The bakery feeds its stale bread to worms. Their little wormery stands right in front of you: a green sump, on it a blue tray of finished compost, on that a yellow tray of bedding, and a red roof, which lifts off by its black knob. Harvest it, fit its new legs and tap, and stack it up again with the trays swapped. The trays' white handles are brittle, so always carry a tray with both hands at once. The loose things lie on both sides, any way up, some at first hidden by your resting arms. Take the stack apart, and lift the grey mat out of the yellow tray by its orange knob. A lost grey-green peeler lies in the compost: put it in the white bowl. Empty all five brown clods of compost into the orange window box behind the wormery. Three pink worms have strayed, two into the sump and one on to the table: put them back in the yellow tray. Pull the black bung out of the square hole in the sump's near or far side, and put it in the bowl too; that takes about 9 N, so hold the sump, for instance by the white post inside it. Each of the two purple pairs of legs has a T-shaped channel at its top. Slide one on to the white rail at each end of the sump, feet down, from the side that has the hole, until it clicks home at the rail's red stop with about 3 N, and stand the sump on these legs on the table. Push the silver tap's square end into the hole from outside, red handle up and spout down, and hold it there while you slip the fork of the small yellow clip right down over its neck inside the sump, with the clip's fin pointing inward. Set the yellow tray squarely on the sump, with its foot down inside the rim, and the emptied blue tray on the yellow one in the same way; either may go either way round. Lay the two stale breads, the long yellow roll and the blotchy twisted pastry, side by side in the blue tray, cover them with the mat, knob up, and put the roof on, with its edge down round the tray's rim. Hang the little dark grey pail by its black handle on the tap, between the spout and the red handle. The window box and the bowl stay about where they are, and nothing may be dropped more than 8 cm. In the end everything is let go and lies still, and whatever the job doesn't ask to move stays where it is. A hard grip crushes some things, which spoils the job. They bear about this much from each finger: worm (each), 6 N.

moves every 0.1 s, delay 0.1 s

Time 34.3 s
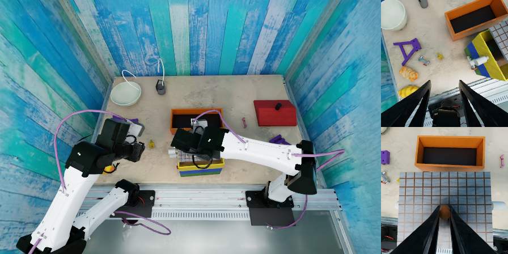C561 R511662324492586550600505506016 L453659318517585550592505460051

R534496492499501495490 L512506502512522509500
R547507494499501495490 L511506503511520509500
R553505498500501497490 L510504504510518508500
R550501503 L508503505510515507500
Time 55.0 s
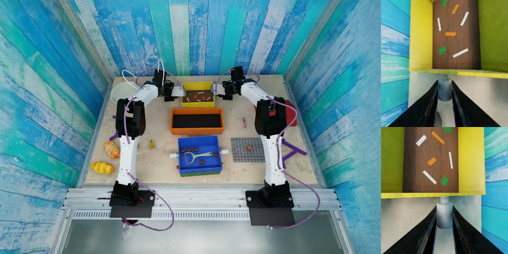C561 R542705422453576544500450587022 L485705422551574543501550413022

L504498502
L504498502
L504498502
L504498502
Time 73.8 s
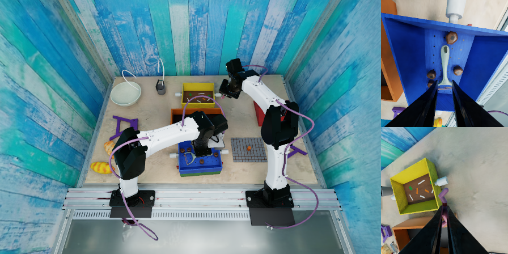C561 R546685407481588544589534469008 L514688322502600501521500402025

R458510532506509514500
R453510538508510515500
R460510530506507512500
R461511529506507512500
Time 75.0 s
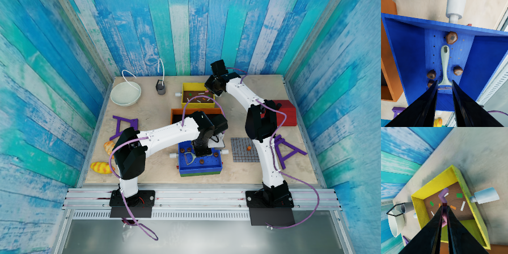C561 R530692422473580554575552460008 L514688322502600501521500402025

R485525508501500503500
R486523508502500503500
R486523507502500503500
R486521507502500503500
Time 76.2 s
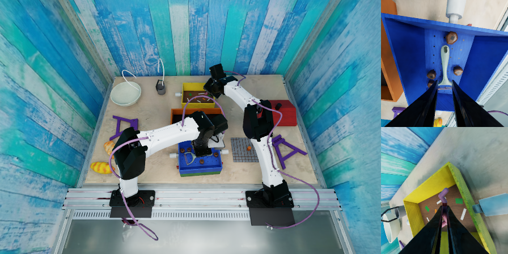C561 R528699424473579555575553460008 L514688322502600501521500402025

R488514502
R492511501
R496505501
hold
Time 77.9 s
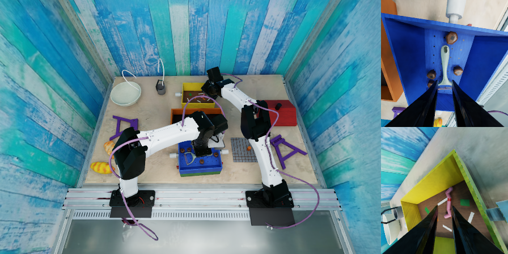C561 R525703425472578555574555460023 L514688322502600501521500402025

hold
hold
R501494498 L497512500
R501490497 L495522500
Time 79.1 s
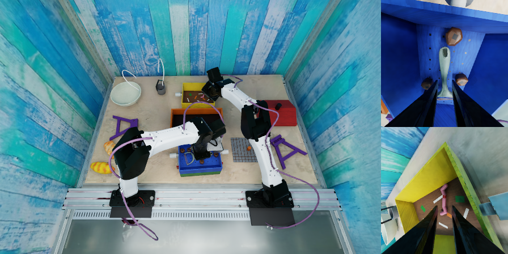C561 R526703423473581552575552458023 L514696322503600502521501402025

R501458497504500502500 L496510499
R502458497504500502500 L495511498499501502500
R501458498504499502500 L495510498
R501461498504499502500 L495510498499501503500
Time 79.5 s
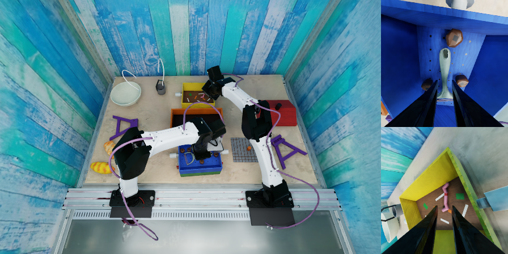C561 R526700422473581552575552458023 L515696322504600502521501402025

R500464499504500501500 L495510498498501503500
R499465500505500501500 L495510498498501503500
R499464501505500502500 L495510498498501502500
R500465501505500502500 L495509498499501502500
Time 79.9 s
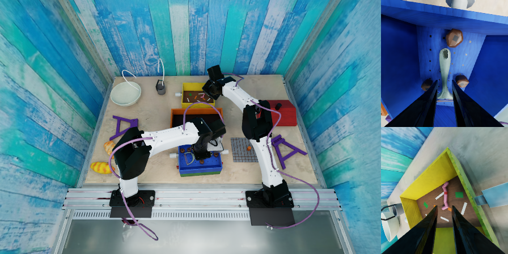C561 R527700421473582551575551458023 L514696322503600502521501402025

R500465501505499502500 L496508499
R499467502505499502500 L498505500
R499475502504500502500 L500503501
R499490501 L499503500
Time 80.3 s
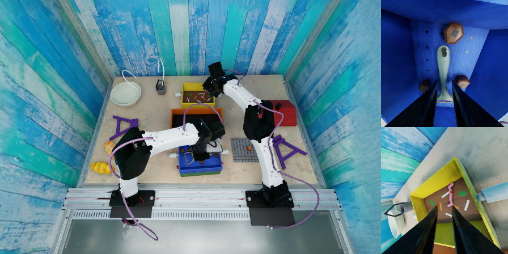C561 R526690422471578555574555461023 L513698322502600501520501402025

R500504499 L499502500
R501511499 L499502500
R501511499
R500510499
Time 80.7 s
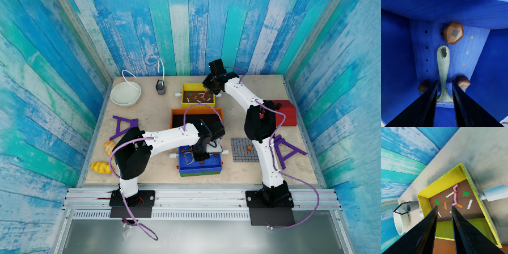C561 R526689422471578556574555461023 L513698322502600501520500402025

R500510499
R500510500
R501510500
R500510500
R500509499
R500509499
R500509500
R500509500
R500508500
R500507500
R500503500
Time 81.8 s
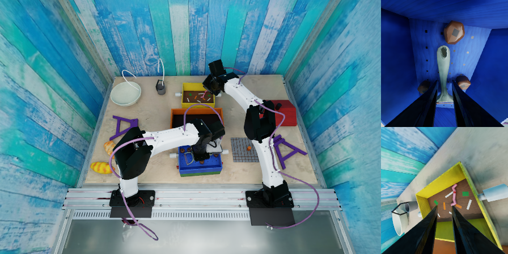C561 R526691422472579555574554460023 L513698322502600501520500402025

hold
hold
L500500500500500501475
L500500500500500501475
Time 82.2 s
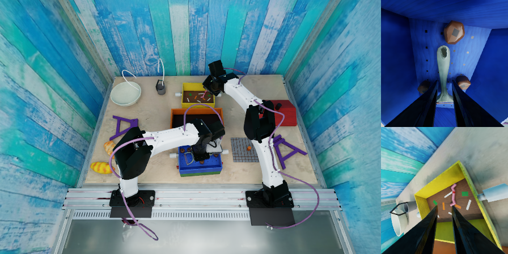C561 R526691422472579555574554460023 L513698322502600501520500402011

L500500500500500500490
L500500500500500500490
L500500500500500500490
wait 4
R503496488503493498520 L500497500
R506493477506486497520 L500494500
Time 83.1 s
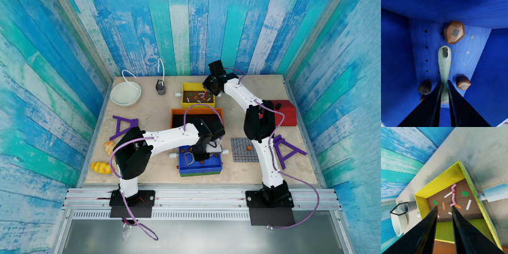C561 R527693421472579554574553460033 L513698322502600501520500402011

R509484467509479496511 L499484500
R505454472517474499500 L499474500
R508446474519473499500 L499465500
R508448476521472499500 L499460499
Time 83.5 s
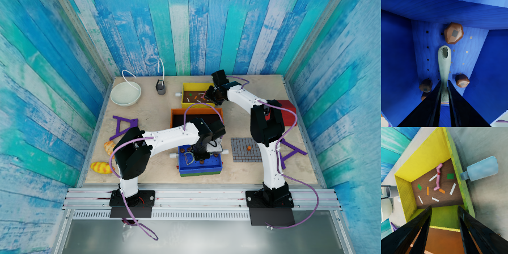C561 R530697406466582546584548476043 L514695322502600501520501402011

R506452474521472499500 L488459505501500502490
R505456472520471499500 L478459511502500504490
R503458475519473499500 L468459518503500504490
R503460479519475500500 L463458522505501505490
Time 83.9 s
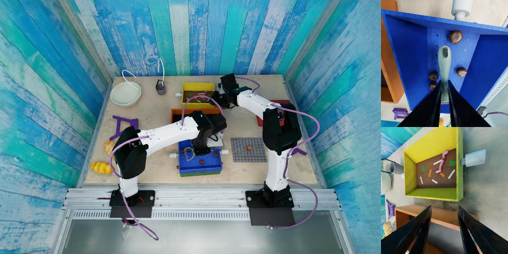C561 R534692395457580543588547501043 L512687326501600501522501402011

R502463481518477500500 L463457522506502504490
R503467480517478500500 L463459523507503503490
R503468480516479500500 L461463525508503503490
R504469479516479501500 L459468527508503504490
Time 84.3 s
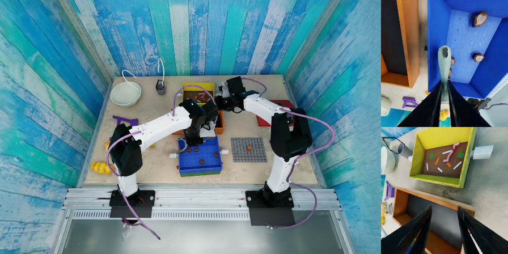C561 R536690387451578539587544522043 L502681335496600504523505403011

R501470487515484502500 L470472518507503503490
R501471486514484502500 L471474519507504502490
R502473484514483501500 L469475521508504502490
R504474478514481500500 L463475527509504502490
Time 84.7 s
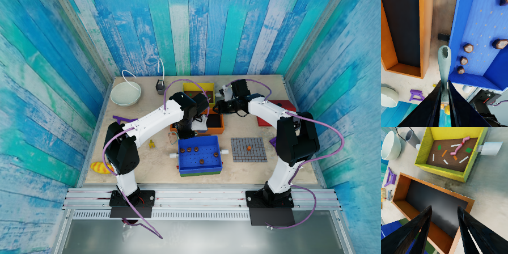C561 R537689382446576536583542536043 L494680342493600507522508403011

R503474484513485501500 L470477521508503502490
R503475482512485501500 L472479520508504502490
R504479478511483501500 L472481522508504502490
R506481472511481500500 L467481528509504502490
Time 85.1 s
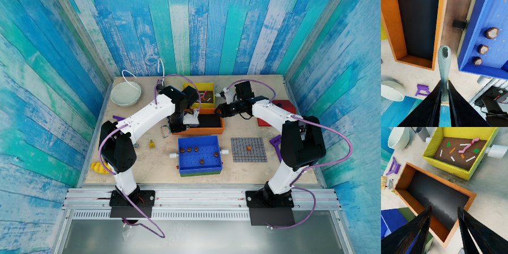C561 R538687377442574534578538550043 L485678349490599509522511403011

R504481477509485500500 L473481524510503501490
R504482475509485500500 L475481526511503501490
R504483473509483500500 L475482528511504501490
R507486468509481499500 L470482532511504502490
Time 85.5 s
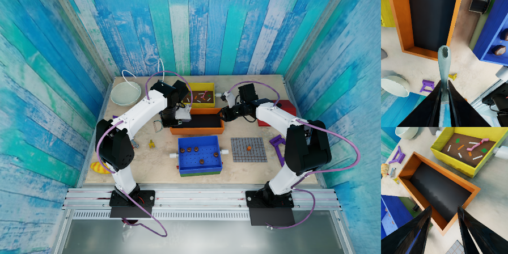C561 R540686371439574530571533562043 L476678356487598512521515403011

R505485475508485500500 L475482527511503502490
R504485473508485500500 L476482528511503502490
R504486471508483500500 L477482531511504502490
R506486466508481500500 L471482536512503502490
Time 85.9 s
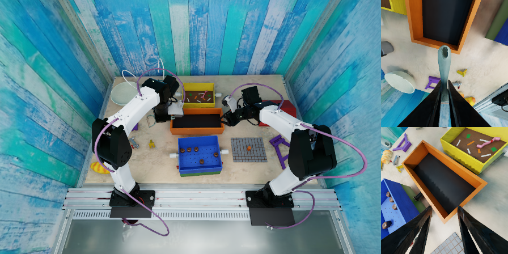C561 R541686365437574525563528573043 L467678363485598516520519404011

R505486473506485500500 L477483531511502502490
R505487472506485500500 L478484533511503503490
R505488469507484500500 L478486535510504504490
R507489464507482500500 L472487540511503504490
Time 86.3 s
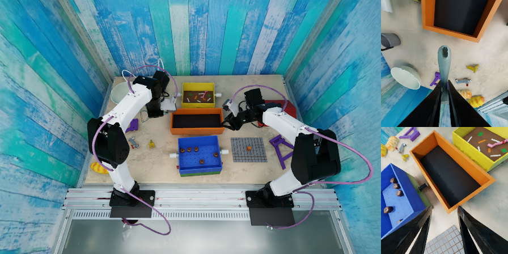C561 R543685359436574520553523581043 L459676370483596520520524405011

R505488471506485501500 L476488533510502504490
R504488471506484501500 L476488533510502504490
R505490468506483501500 L477487536510503504490
R506491463506482500500 L471487542511502504490
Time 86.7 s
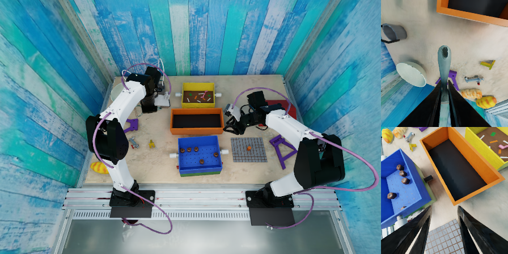C561 R545685353435575516542518589043 L451677378481595524519527406011

R505489469505486501500 L476487534510502504490
R504489469505485501500 L476488534510502504490
R505490467505484501500 L476488536510503505490
R507492462505482500500 L470489542511502505490
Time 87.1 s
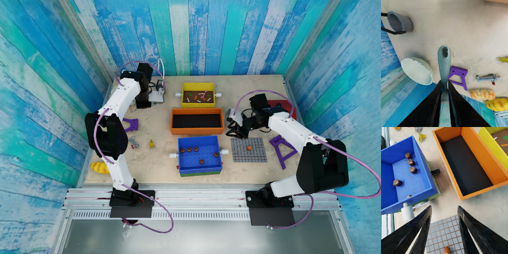C561 R547684346436576511530512595043 L442677386479594527518531407011

R504491468504486501500 L475490534510501504490
R504491467504485501500 L475491534510502505490
R505491466504484501500 L476490536511503505490
R506492461504482501500 L470492543512502505490
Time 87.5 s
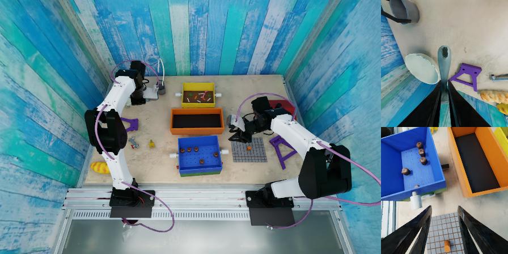C561 R548684341437577506519507598043 L435679392477593530518534408011

R505492467503486501500 L475491535511501505490
R503493467503486501500 L475491536511501505490
R502494468503485501500 L475491537511502505490
R503496465503483500500 L470492544512502506490
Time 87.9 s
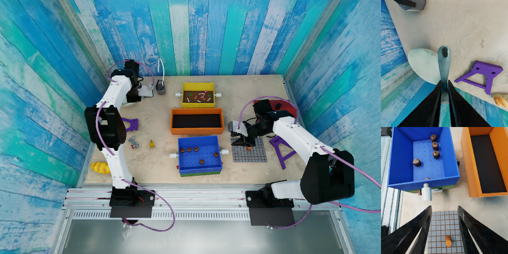C561 R550684335438578501506503600043 L427682399475591533516538409011

R502496470502487501500 L475491535511501505490
R499498474501491501500 L474491535511501505490
R496501479500495501500 L474490537511501505490
R494502481499497502500 L470490543512501506490
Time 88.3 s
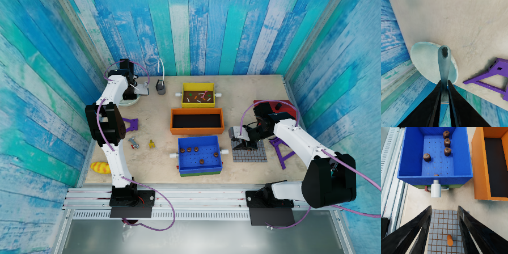C561 R551685329439579497496500600043 L418685408472588537515542411011

R491502485500497502500 L466494543512501506490
R490502491501498502500 L466495541512501506490
R492498494502499502500 L477490532511501505490
R495496496 L488494525510502504490
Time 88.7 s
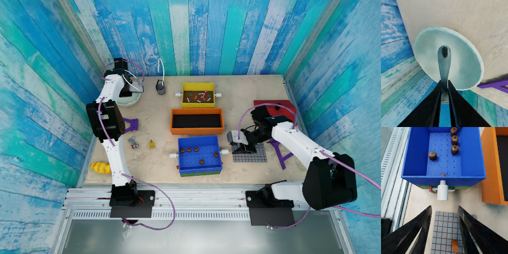C561 R549688326439579494492501600043 L408690417469586541514547413011

R497495496 L497499519509502503490
R497495495 L500498517508502503490
R497495494 L500506513506501502490
R498495494 L500507512506501502490
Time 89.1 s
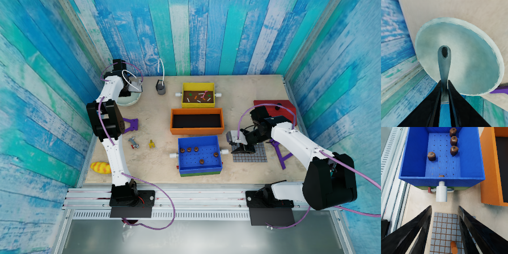C561 R549688327439579495493501600043 L407692419468584544513549414011

R498495495 L501507511505501502490
R499496497 L500507510505501502490
R499498497 L500504512506501502490
R499499497 L500503511506501502490
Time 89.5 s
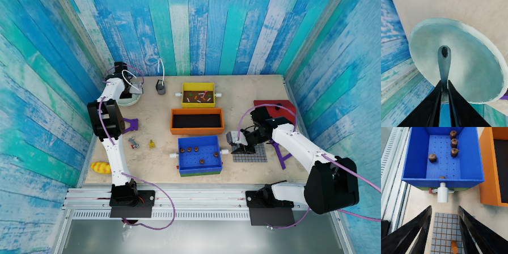C561 R548687326438579496493499600043 L407696419468584544513549414011

R499499497 L500502511505501502490
R499499497 L500501511505500502490
R499499498 L500503511505500502490
R499499498 L501504510505500502490
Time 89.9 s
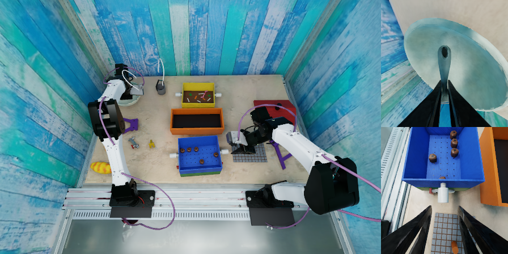C561 R548687326438578496493499600043 L407698419468584544512550414011

L501501509505500502490
L501498509505500502490
L501495509505500502490
L501494509505500502490
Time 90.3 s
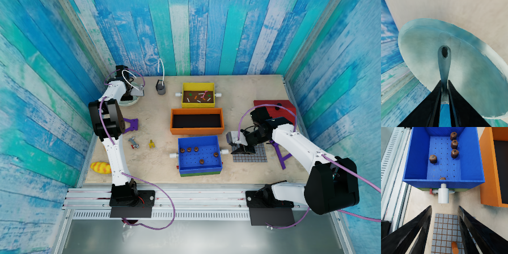C561 R548687326438578496493499600043 L407700419468584544512550414011

L501495509504500502490
L501495509504500502490
L500495507504500501490
L499496506503500501490
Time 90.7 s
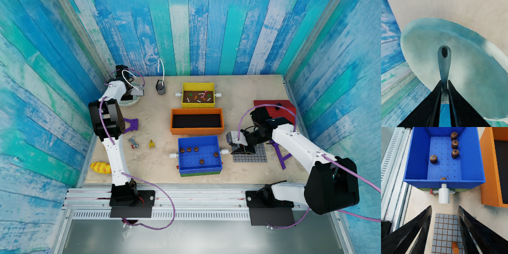C561 R548687326438578496493500600043 L407699420468583546512552415011

L499497504
L500498501
hold
hold
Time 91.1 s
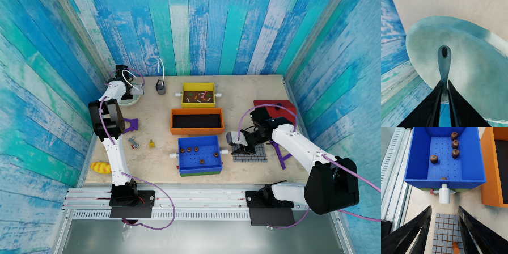C561 R548687325438578495493500600043 L407699421467582548512554416011

hold
R499501501 L500500500500500500516
R497503501 L500500500500500500516
R497503501 L500496500500500500514
R498503502 L501492500
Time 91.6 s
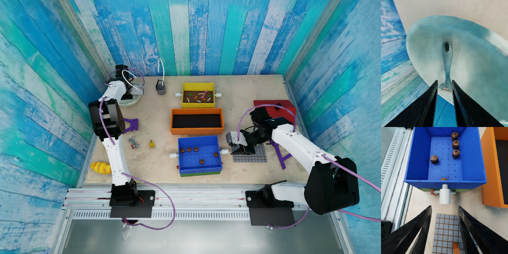C561 R547687325438578495492501600043 L407699421467582548512554416026

R500503503 L501489500
R500503503 L501485500
R500503503 L501474499
R500502504 L502464498
